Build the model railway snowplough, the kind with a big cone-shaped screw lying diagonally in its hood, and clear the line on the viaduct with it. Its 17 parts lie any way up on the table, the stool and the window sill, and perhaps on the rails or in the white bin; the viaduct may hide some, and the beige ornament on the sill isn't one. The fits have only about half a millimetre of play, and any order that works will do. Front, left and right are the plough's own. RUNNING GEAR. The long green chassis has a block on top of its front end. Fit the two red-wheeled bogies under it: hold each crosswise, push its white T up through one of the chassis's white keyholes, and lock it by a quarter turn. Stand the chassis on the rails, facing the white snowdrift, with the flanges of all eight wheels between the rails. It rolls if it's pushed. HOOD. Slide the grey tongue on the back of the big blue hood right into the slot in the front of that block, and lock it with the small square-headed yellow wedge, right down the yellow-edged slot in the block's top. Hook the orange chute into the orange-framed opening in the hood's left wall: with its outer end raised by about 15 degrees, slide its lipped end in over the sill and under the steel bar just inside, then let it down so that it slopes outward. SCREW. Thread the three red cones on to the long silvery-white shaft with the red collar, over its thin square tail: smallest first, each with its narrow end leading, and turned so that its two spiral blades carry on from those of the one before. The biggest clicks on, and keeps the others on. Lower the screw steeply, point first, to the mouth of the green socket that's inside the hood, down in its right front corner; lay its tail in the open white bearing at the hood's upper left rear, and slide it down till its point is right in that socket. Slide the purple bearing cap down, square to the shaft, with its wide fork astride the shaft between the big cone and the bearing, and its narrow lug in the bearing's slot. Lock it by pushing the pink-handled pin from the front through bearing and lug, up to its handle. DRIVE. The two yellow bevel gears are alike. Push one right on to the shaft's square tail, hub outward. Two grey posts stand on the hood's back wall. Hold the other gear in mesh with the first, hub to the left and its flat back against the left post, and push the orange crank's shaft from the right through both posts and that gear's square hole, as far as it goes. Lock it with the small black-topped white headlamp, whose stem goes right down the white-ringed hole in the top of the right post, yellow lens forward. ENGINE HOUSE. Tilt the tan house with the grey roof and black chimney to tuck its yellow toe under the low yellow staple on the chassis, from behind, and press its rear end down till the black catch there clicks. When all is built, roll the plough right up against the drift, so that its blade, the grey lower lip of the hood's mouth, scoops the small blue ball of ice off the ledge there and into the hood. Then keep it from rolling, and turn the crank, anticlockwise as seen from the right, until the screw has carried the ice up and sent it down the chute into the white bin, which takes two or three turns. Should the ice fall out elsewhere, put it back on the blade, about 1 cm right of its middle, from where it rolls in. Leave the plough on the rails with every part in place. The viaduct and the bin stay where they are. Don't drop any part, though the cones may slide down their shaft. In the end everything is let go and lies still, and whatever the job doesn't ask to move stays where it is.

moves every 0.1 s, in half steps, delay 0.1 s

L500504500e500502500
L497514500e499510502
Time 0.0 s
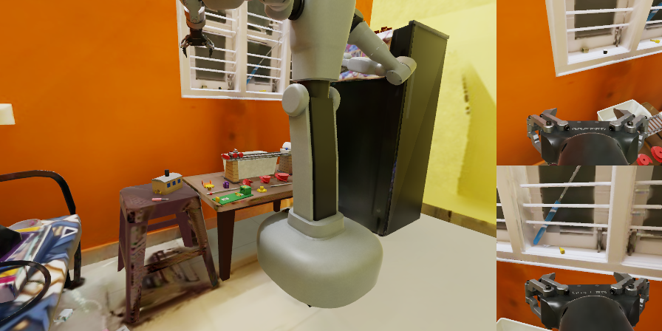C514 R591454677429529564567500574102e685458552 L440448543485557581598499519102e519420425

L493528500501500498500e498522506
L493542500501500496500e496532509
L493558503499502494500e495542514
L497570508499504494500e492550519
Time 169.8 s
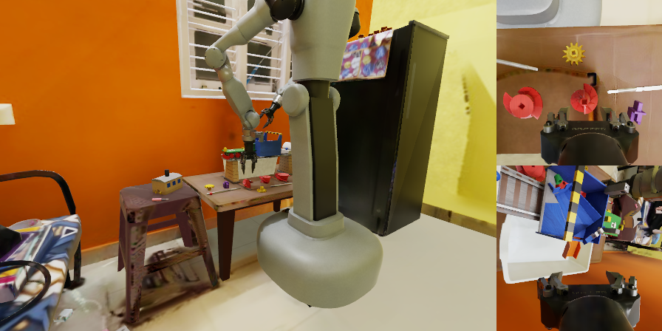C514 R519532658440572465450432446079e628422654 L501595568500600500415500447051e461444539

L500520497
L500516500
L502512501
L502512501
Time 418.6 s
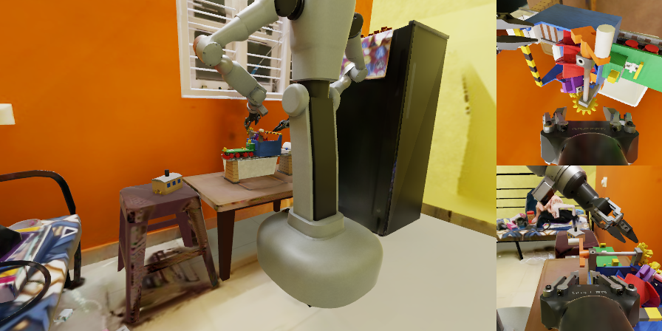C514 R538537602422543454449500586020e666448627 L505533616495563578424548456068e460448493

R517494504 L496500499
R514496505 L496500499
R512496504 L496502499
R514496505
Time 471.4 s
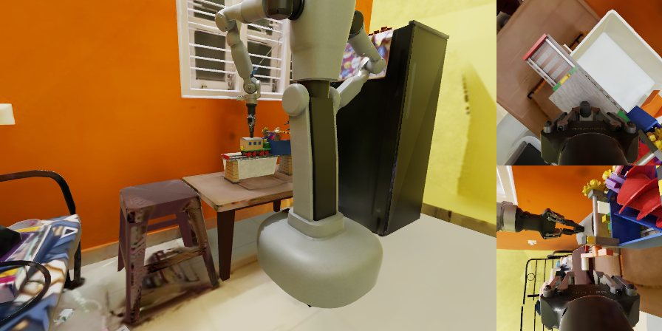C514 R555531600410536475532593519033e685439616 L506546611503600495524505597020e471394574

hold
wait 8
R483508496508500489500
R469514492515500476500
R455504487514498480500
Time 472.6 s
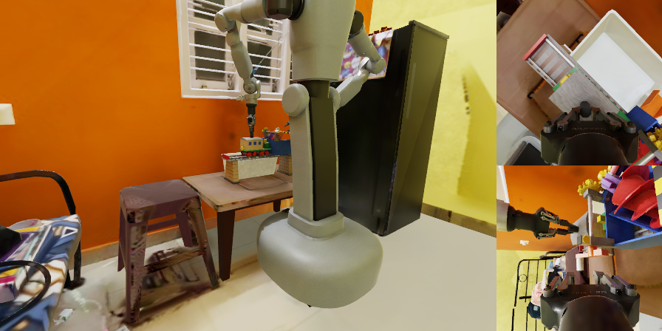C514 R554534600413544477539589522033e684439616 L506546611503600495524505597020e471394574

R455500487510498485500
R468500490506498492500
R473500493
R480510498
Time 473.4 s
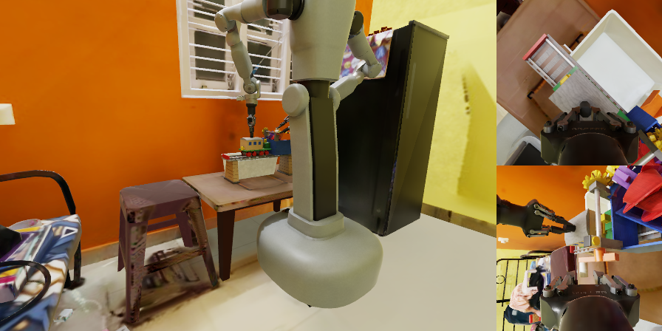C514 R544537598418553479548583528033e680444617 L506546611503600495524505597020e471394574

R488510496
R488510496
R493506500
R497504500
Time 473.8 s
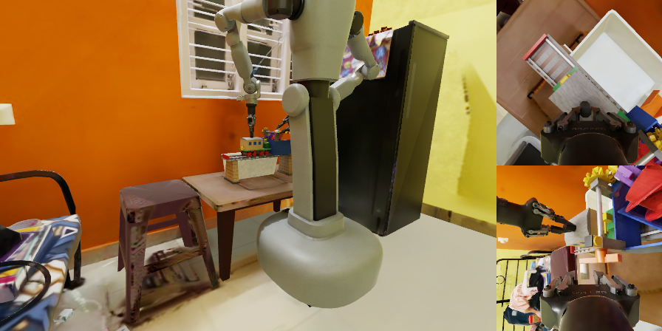C514 R542538597418553479547584528033e678446617 L506546611503600495524505597020e471394574

hold
hold
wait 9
R500500500500500500466
R500500500500500500467
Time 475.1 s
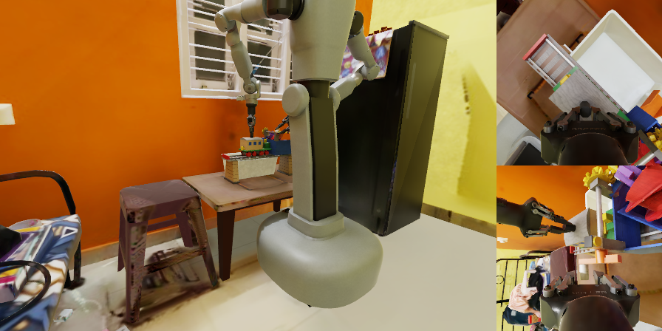C514 R542539597418554479548583528028e678447617 L506546611503600495524505597020e471394574

R500500500500500500478
R500500500500500500485
R500500500500500500485
R500500500500500500485
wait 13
R497516498
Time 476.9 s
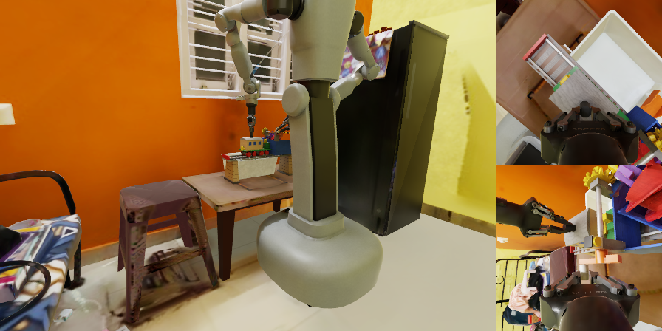C514 R542539597418554479548583528015e678447617 L506546611503600495524505597020e471394574

R493534495
R502544501
R509544504
R521538512
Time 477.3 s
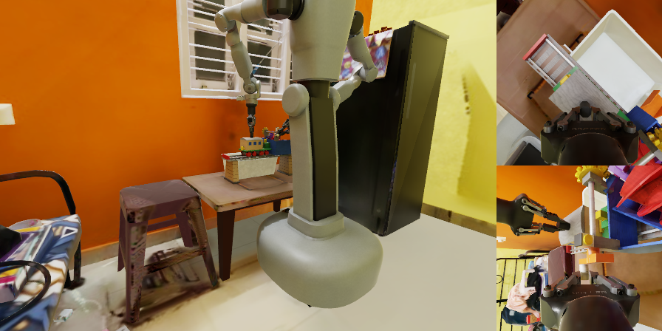C514 R542545597418553479547583528016e676450617 L506546611503600495524505597020e471394574

R527534517
R535524520
R540516523
R541502525
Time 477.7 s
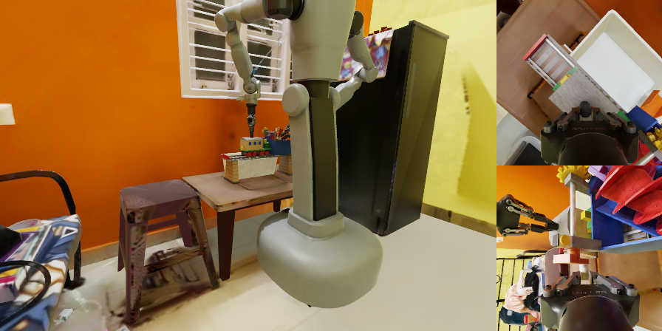C514 R547550600418553479547583528016e676450616 L506546611503600495524505597020e471394574

R539492525
R534478522
R529470518
R519460511
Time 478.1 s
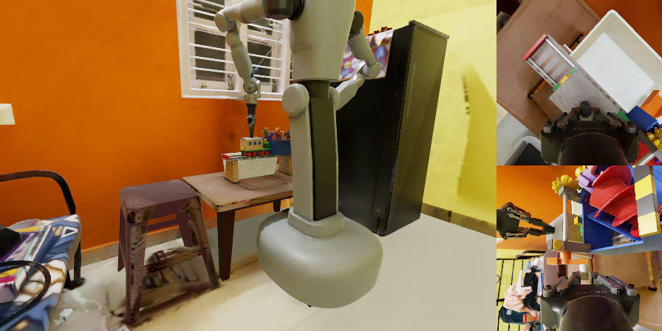C514 R554548604418554479548583528016e680444617 L506546611503600495524505597020e471394574

R511456508
R499454502
R490454497e516482494
R480458490e510494493
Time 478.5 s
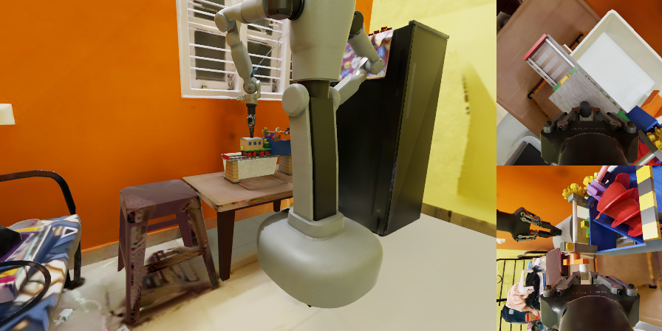C514 R556540605419554479548583528016e684439618 L506546611503600495524505597020e471394574

R472462485
R465472477
R459480475
R459496475
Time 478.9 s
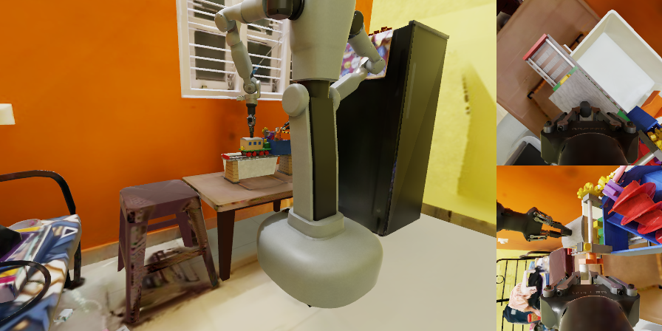C514 R550534602418554480548583528016e684439617 L506546611503600495524505597020e471394574

R463508479
R470522481
R473530483
R483538490
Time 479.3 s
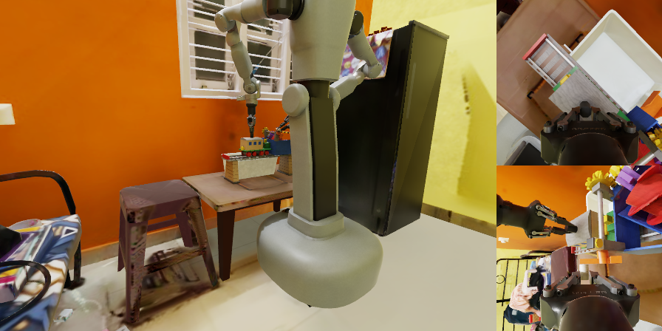C514 R543537598418554479548583528016e680445616 L506546611503600495523505597020e471394574

R490542493
R502544501
R509542504
R521538512
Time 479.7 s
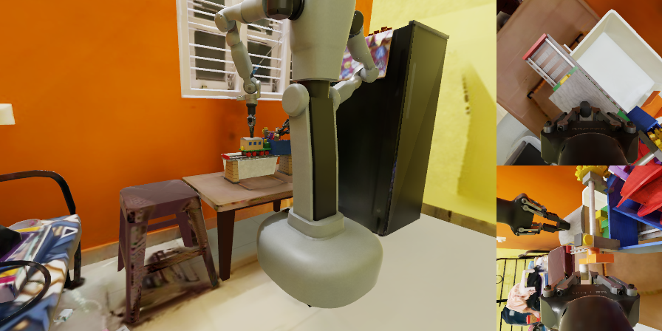C514 R542545597418553479547583528016e676450615 L506546611503600495523505597020e471394574

R527534517
R534526522
R540516523e516490492
R543502526e523480492
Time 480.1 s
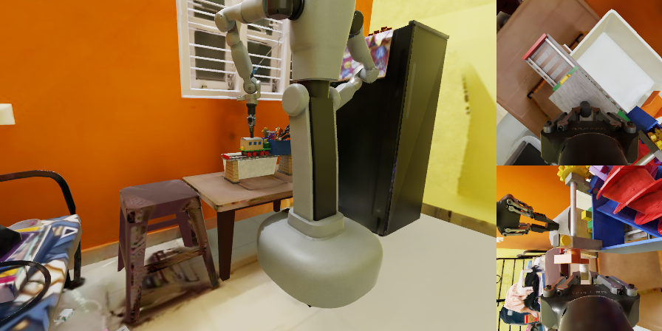C514 R547550600418553479547584528016e677450615 L506546611503600495524505597020e471394574

R539490525
R533478523
R526468519
R518460513
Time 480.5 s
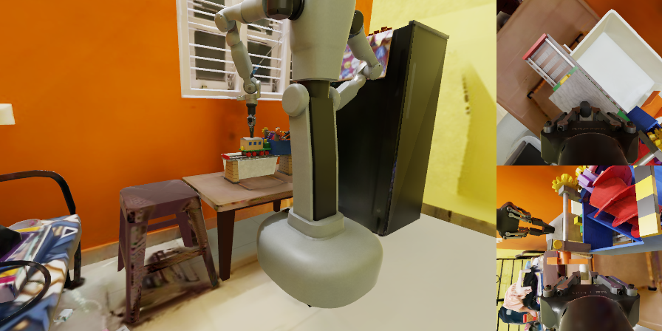C514 R554548604418554479548583528016e681446614 L506546611503600495524505597020e471394574

R510456507
R500454500
R491454496
R478458489
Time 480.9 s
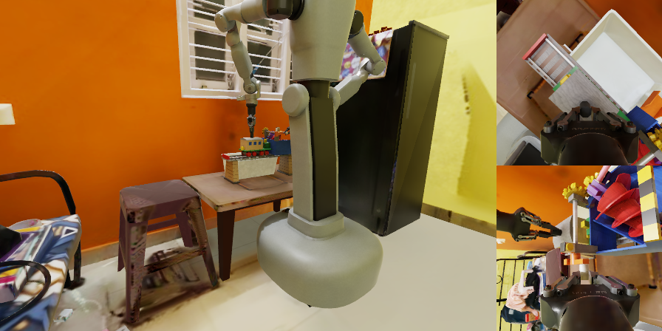C514 R556540605419554480548583528016e684440615 L506546611503600495524505597020e471394574

R470460484
R463470479
R459478475
R473490486
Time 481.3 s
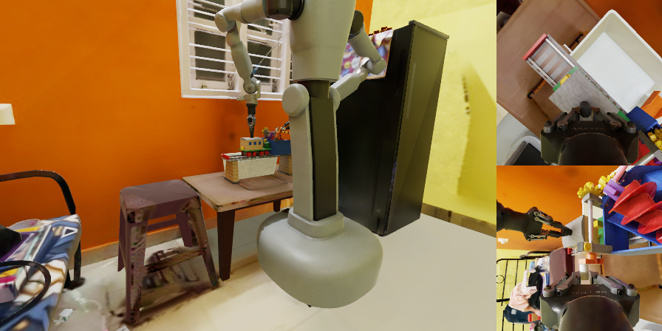C514 R551534602418554480548583528016e684439616 L506546611503600495524505597020e471394574

R479502488
R477506488
R477508488
R489506495
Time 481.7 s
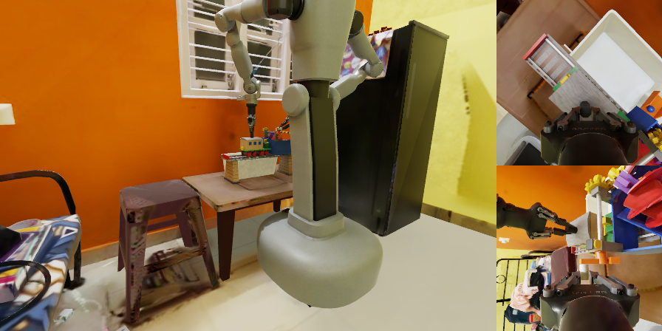C514 R546535599418554479548583528016e682443615 L506546611503600495524505597020e471394574

R492506497
R491510496
R491512496e495518489
R492512497
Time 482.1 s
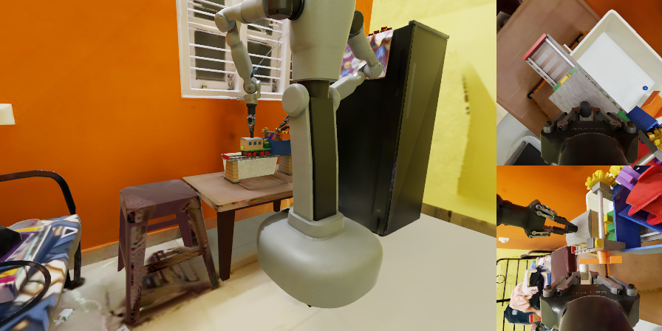C514 R544536598418554479547583528016e681446615 L506546611503600495524505597020e471394574

R492512497
R494512498
R497506498
hold
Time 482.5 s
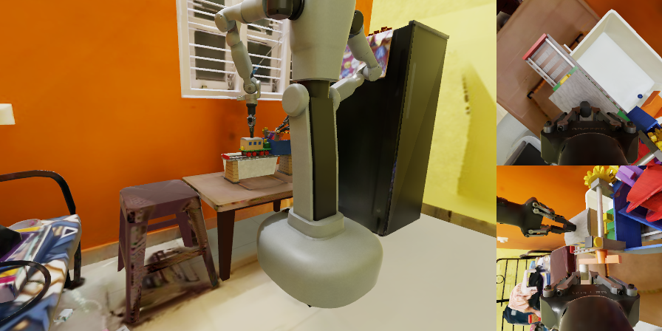C514 R542538597418554479548583528016e680448613 L506546611503600495524505597020e471394574

hold
hold
R500500500500500500516 L501502498501500498516
R500500500500500500516 L501502498501500498516
R500500500500500500513 L501502498500502500513
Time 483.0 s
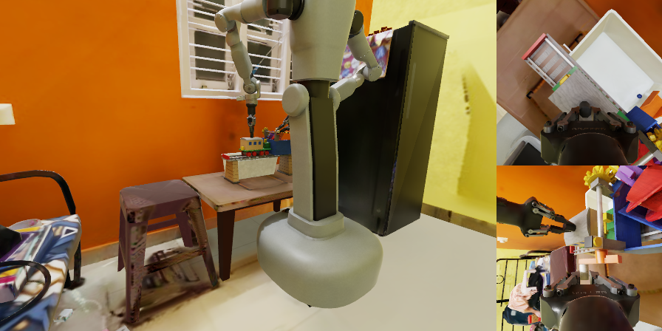C514 R542539597418554479548583528022e679448613 L506546611503600495523504597026e471394573

L501502496
L501502496
L500502493
L500502493
L500500493
L500500493
R510494503 L500490493
R519486504 L499478494
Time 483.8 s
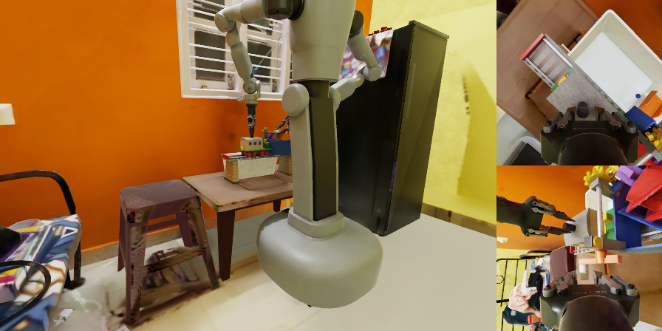C514 R542538597418554479548583528030e680448613 L506546611503600496524503597034e470394573

R526484509 L499470494
R524482507 L499470494
R524482507 L500470493
R524482507 L497472493
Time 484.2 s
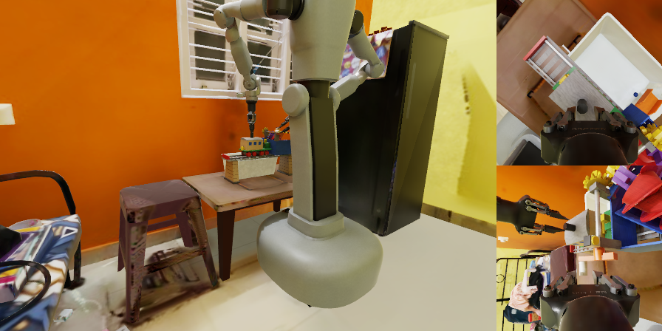C514 R547536598418554479548583528030e683444614 L506540612503600496524503597034e470390572

R524482507 L497472493
R524482507 L499472492
R526482509 L500470493
R526482509 L500470493
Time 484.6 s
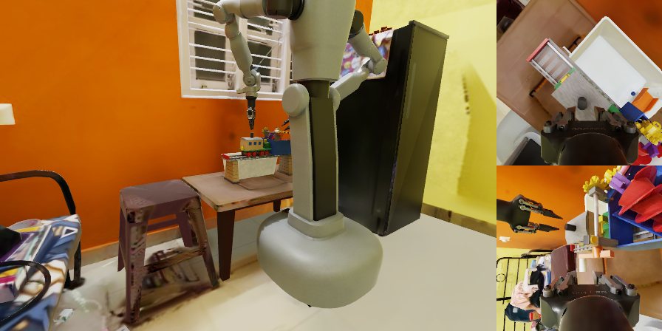C514 R552532599418554479548583528030e686438614 L506534612503600496524503597034e469385571

R515488506 L500482493
R505494503 L500494493
L499500492
L497500493
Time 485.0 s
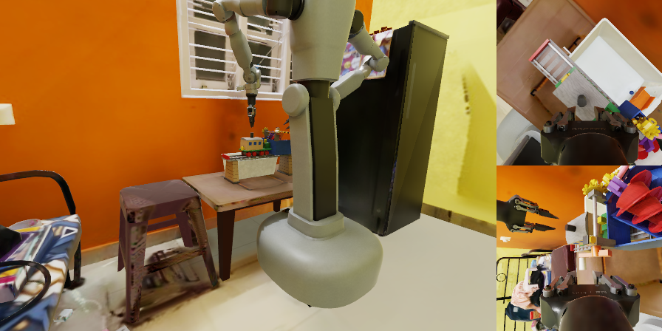C514 R555531600418554479548583528030e688435615 L506531612503600496524503597034e469383570

L499500494
L499500494
L498500496
L498500496
L498500496
L498500496
L498500496
L498500496
L498500496
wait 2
